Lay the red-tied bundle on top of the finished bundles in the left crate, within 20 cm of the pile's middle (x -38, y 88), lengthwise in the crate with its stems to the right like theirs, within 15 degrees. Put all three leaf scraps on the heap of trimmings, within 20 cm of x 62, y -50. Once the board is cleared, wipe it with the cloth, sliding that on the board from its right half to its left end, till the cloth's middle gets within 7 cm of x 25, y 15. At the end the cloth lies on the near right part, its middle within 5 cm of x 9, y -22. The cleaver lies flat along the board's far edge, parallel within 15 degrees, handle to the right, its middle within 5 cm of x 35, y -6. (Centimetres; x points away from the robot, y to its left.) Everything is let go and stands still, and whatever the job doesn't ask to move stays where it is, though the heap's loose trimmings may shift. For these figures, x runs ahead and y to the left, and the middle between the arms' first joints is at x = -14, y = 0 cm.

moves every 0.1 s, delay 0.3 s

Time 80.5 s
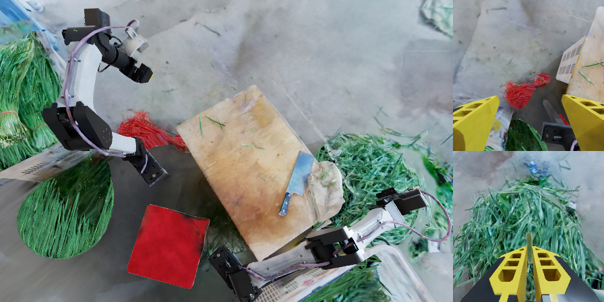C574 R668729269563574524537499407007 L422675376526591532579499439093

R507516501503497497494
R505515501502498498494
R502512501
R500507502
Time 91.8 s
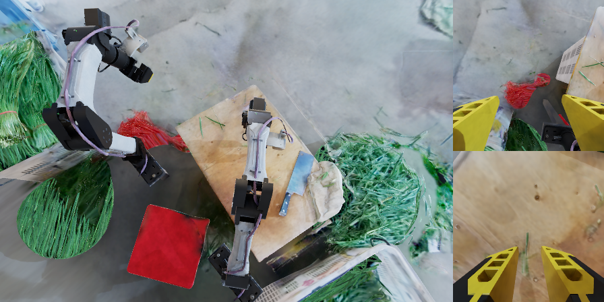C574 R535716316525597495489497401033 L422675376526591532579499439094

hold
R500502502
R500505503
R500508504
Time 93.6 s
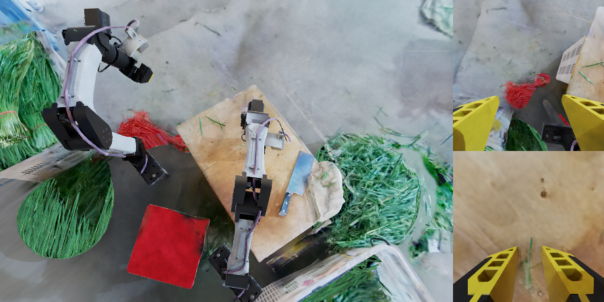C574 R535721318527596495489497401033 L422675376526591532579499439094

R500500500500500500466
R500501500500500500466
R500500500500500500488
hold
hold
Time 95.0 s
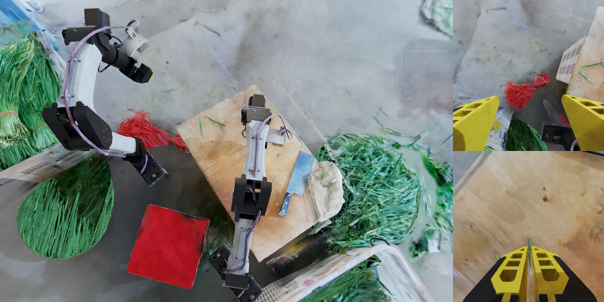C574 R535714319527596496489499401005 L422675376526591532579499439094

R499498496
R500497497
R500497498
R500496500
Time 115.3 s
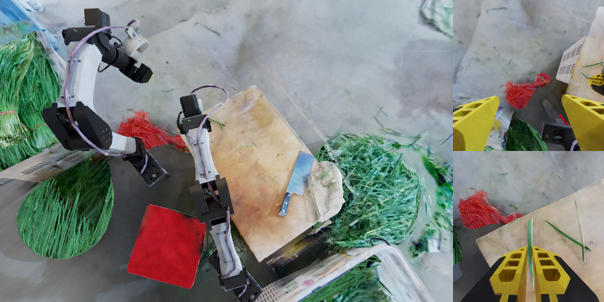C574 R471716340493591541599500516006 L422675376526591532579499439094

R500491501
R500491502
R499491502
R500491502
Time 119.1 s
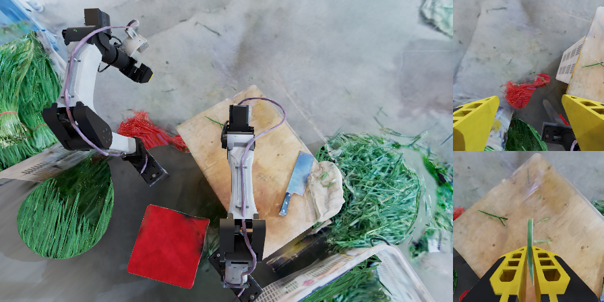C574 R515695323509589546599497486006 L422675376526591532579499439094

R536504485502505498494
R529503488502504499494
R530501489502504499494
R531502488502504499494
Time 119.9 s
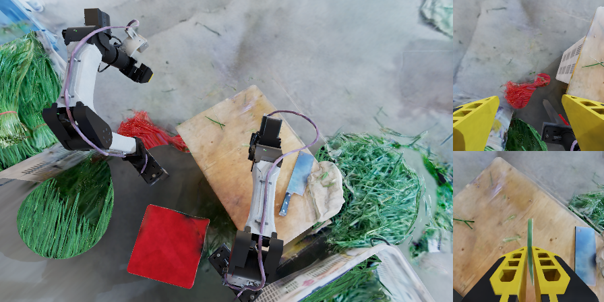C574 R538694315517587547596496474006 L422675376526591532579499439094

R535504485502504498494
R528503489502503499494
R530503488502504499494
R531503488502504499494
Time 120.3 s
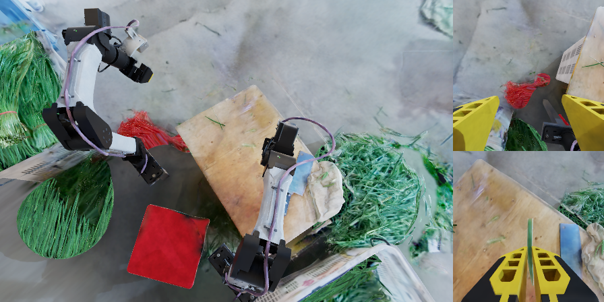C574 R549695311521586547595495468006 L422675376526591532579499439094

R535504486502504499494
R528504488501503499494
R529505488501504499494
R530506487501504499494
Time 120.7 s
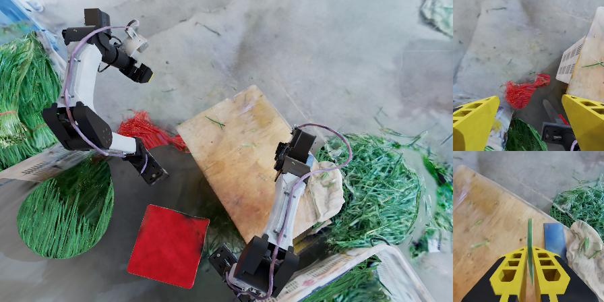C574 R560694307525585547592495462006 L422675376526591532579499439094

R534506486501504499494
R528506489501503499494
R530507490501504499494
R532508491501503499494
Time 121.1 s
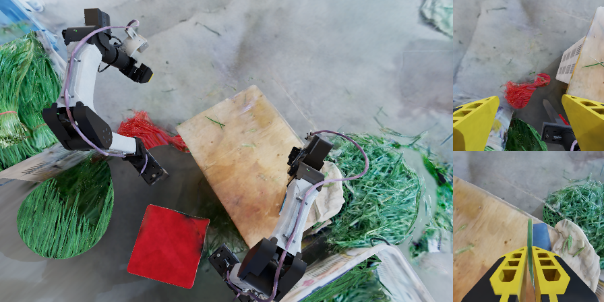C574 R571694302529584547589494456006 L422675376526591532579499439094

R537508491502504500494
R531509494501503500494
R534510494501504500494
R534511494501503500494
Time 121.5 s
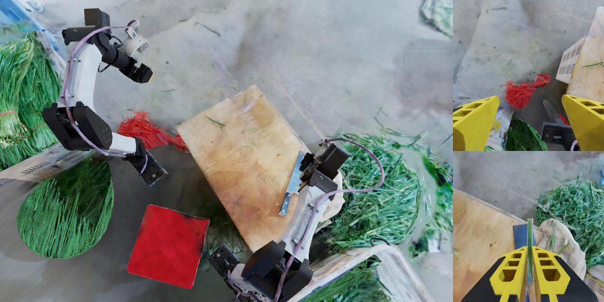C574 R581693297533582546587494450006 L422675376526591532579499439094

R539511492501504500494
R531511494501503500494
R533511492501504500494
R534511493501504500494
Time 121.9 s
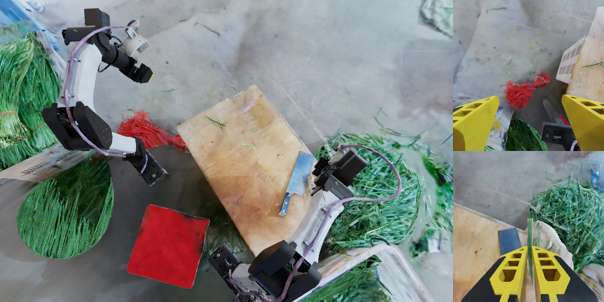C574 R593692293536581546583494445006 L422675376526591532579499439094

R540511492501504500494
R531512494501503500494
R532513491501504501494
R533514491501504501494
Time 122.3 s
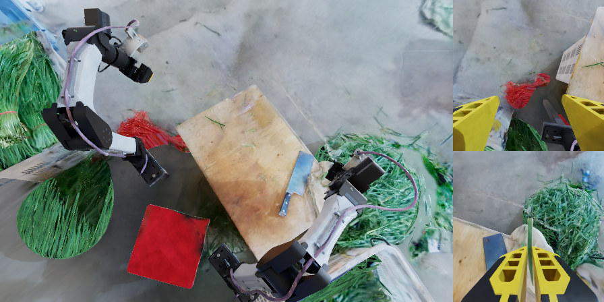C574 R604692289540580545580494440006 L422675376526591532579499439094

R540513491501504501494
R531515493500503501494
R531516490500504502494
R531517489500504503494
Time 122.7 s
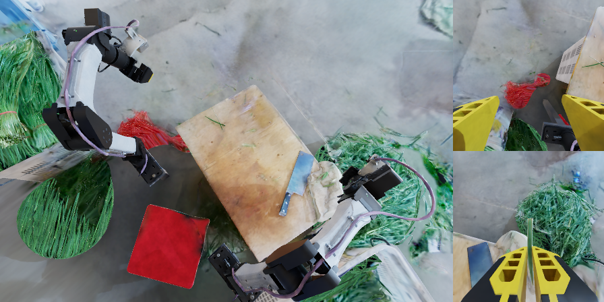C574 R615692285544578544576494435006 L422675376526591532579499439094

R537517489500505502494
R528518491499503503494
R528520488499504503494
R530520488499504504494
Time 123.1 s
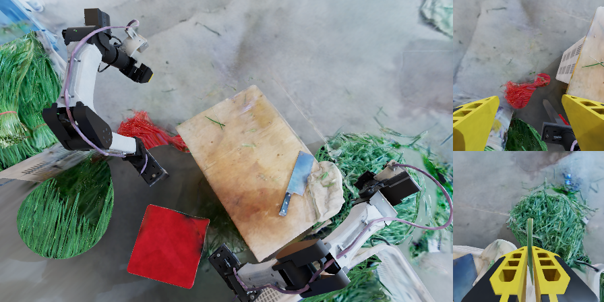C574 R627691281548576543571494430006 L422675376526591532579499439094

R536520487500505503494
R528522489500504504494
R527527487499505505494
R529529488500505505494
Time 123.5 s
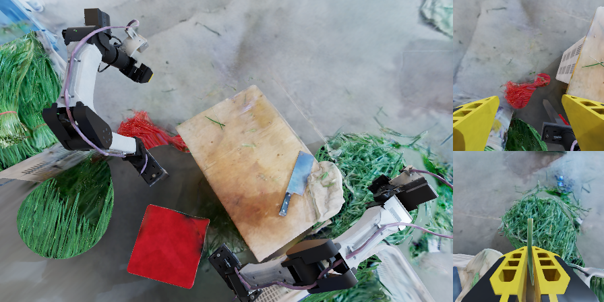C574 R639690278552575541567494426006 L422675376526591532579499439094

R536530487500506504494
R525531490500505505494
R523539488500506506494
R523545488501507506494
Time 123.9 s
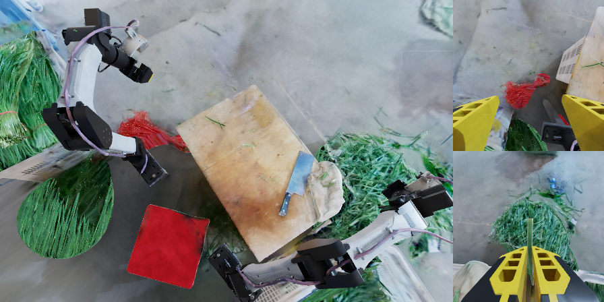C574 R650691273556573539563494422006 L422675376526591532579499439094

R529549489501509504494
R521546491501507505494
R517551490501508505494
R515553491501508504494
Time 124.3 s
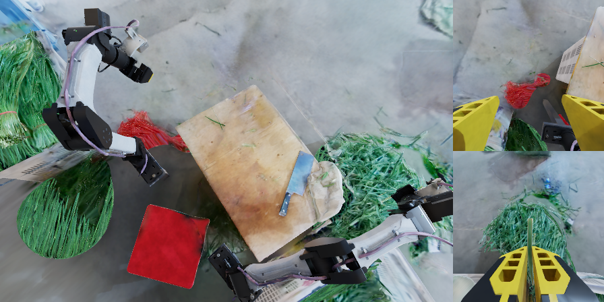C574 R660695270558573537558495419006 L422675376526591532579499439094

R518556493502509502494
R517550495501508501494
R515555495501509501494
R514555495501509500494
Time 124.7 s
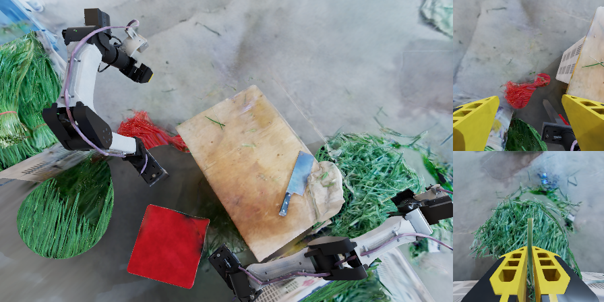C574 R665705267558574534553497415006 L422675376526591532579499439094

R515555495502509498494
R511553495502508499494
R508556494501508501494
R507552494501507501494
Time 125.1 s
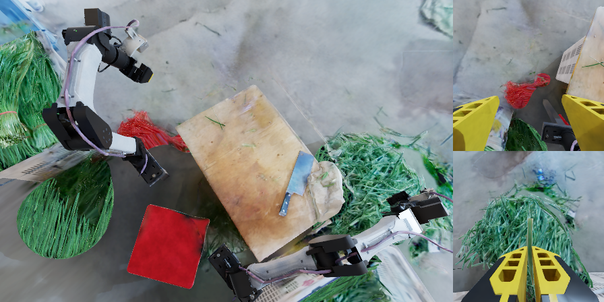C574 R668715266561573532548498412006 L422675376526591532579499439094

R507548494501507501494
R506544494501506501494
R505540494500506501494
R504535495500505501494
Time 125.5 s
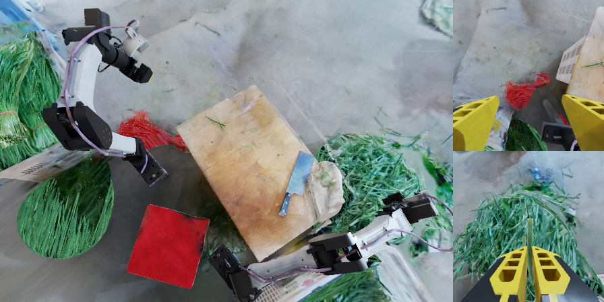C574 R671725266563572530543499410006 L422675376526591532579499439094

R505530496500505500494
R505527497501504500494
R505527497501504499494
R504528496500504500494
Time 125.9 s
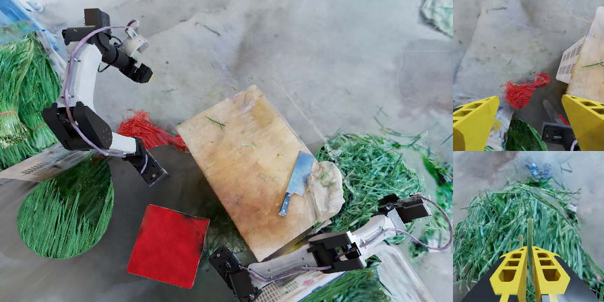C574 R671732265563573528541500409006 L422675376526591532579499439094

R503528496500504500494
R502527496500503501494
R501525496500503501494
R501522496
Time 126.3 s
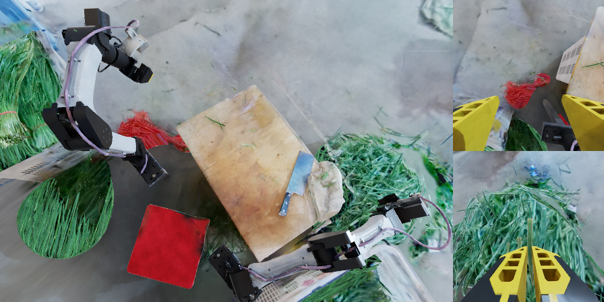C574 R672733265565571527539500408006 L422675376526591532579499439094

R501521497
R500522497
R500520496
R499514497
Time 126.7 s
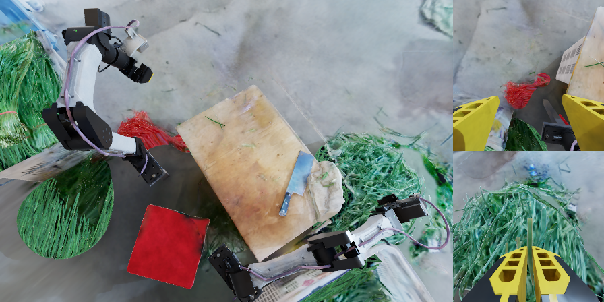C574 R673734265565571527539500408006 L422675376526591532579499439094

R500505498
R501498500
hold
hold
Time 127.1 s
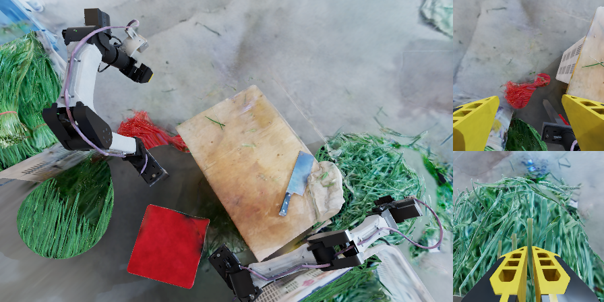C574 R672740264564572525537500407006 L422675376526591532579499439094

hold
R499499500500500501540
R499498500500500501540
R499496501500500500537
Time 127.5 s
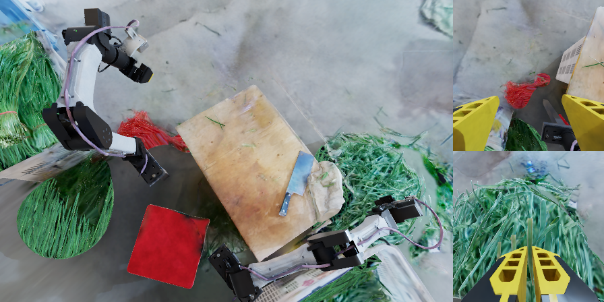C574 R673740264565572525536500407006 L422675376526591532579499439094

R499494500500500500512
R498481500500499500505
R497468501
R491447501
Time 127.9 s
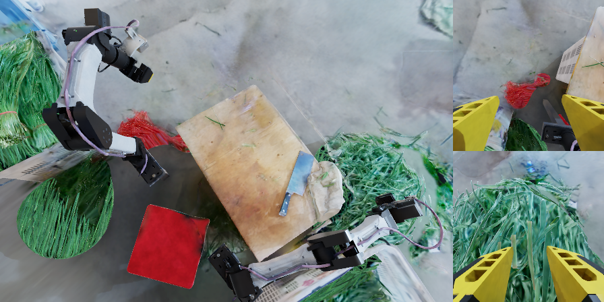C574 R673740264565572525536500407053 L422675376526591532579499439094

R487424502
R491428503
R488422505501500496500
R480430504
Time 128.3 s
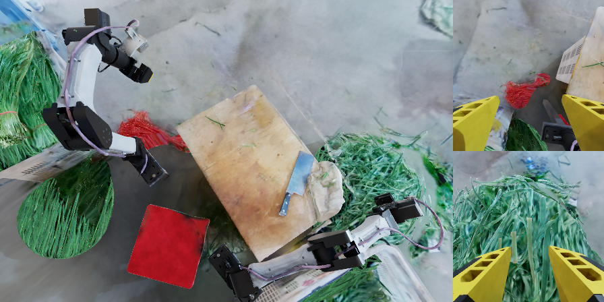C574 R671738263563574524536500407055 L422675376526591532579499439094

R461443504497497504500
R450445508495493506500
R445455510494490507500
R445465510493488507500
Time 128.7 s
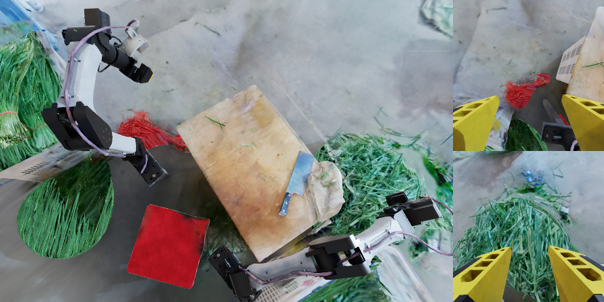C574 R668717262565572524535500406055 L422675376526591532579499439094

R446476508492486507500
R445487507491486509500
R444491507491486509500
R444490508492486508500
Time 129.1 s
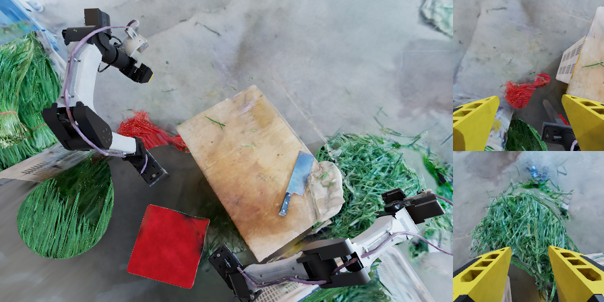C574 R654705263560576525541497409055 L422675376526591532579499439094

R443489508492485508500
R444487507492485508500
R445487507493485508500
R443489506493485508500
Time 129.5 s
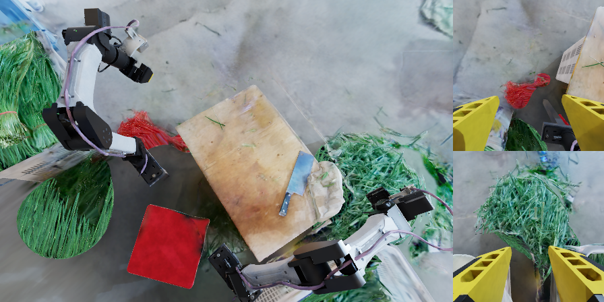C574 R640705264550584523551493414055 L422675376526591532579499439094

R441491505492485509500
R441492505492485509500
R441492504492485509500
R440493502492485510500
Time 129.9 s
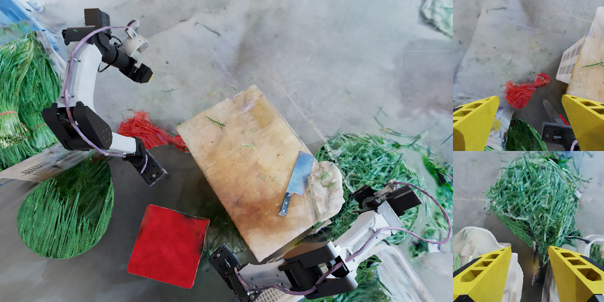C574 R626703265541588522561491421055 L422675376526591532579499439094

R440493501492486510500
R440493501492486510500
R439494500491486510500
R440495499491486510500
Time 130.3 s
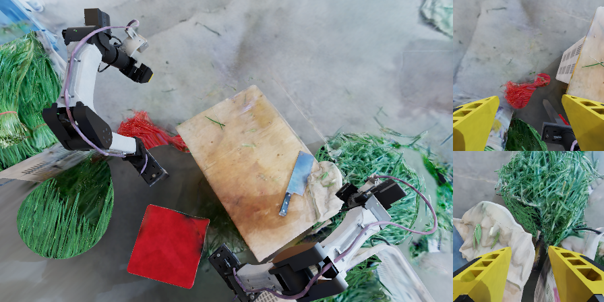C574 R611702266532593520571490430055 L422675376526591532579499439094

R440496498491487510500
R440497496491487510500
R440498495491488509500
R440501495491487510500
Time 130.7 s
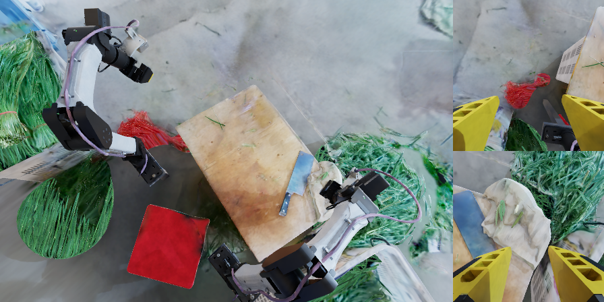C574 R596702268522596516580492440055 L422675376526591532579499439094

R442504494491487510500
R447505493491488510500
R458503492492490508500
R464503492493491507500
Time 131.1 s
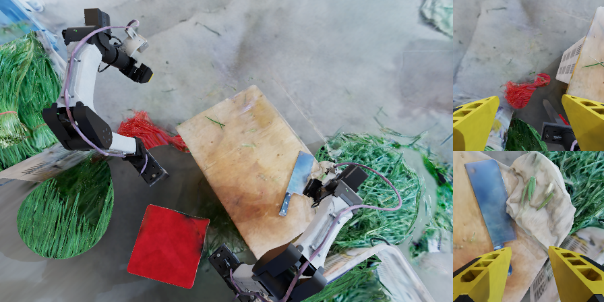C574 R581703269514598511586494450055 L422675376526591532579499439094

R469503492494492507500
R470504491494492507500
R472504492494492507500
R474504492494493506500
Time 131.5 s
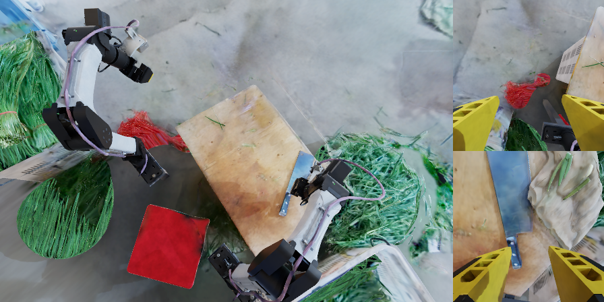C574 R571706270508600506591496458055 L422675376526591532579499439094

R476504491494493506500
R477505491494493506500
R477505490494494507500
R477506490494494507500
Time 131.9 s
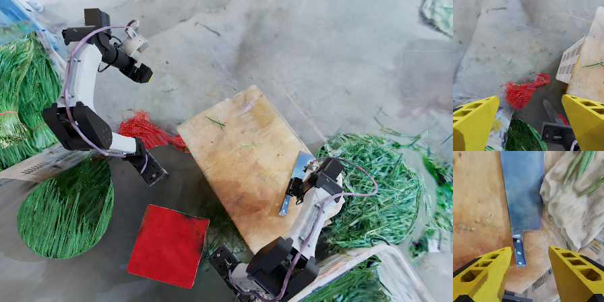C574 R567707270505600504592497462055 L422675376526591532579499439094

R478506490494494507500
R480505490494495506500
R482504490494496506500
R484504489495496506500
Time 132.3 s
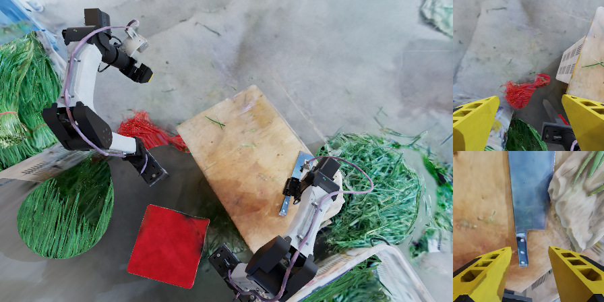C574 R565708270504600503594497465055 L422675376526591532579499439094

R484504489495497506500
R485504489495497506500
R485504489495497506500
R486503491496497505500
R489501494497498504500
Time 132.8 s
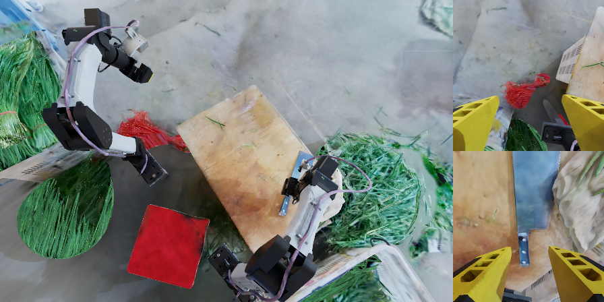C574 R564709270503600502594497466055 L422675376526591532579499439094

R494500498
R498499500
hold
R501499501
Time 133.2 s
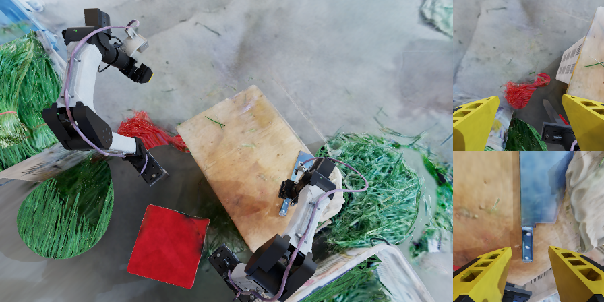C574 R561710268499600498595500469055 L422675376526591532579499439094

R502499502
R502499501
R502499501
R502499501
R502499501
R502499501
R502499501
R501499501
R501499501
R501499501
R501499501
R501499501
R501499501
R500508500
R499515499501500499500
R498520497
R497522495
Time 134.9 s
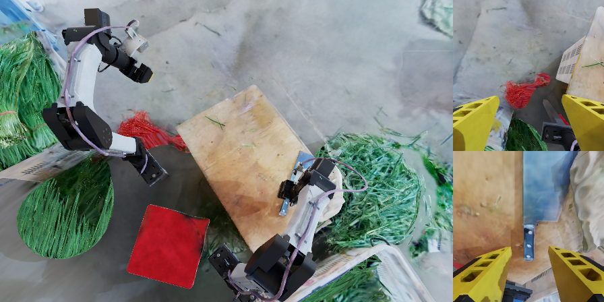C574 R560710267498600497595501469055 L422675376526591532579499439094

R498518496
R499516498501500499500
R498516496
R497514496
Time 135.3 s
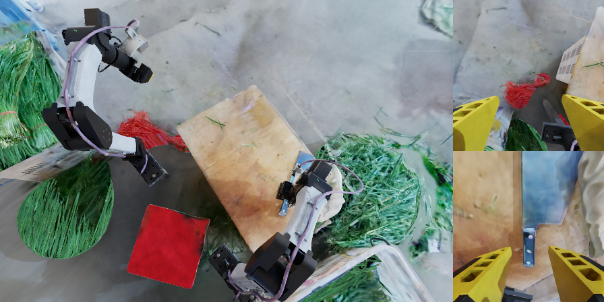C574 R560714267499600498595500469055 L422675376526591532579499439094

R498513497
R499513497
R498513496
R497512495498500500493
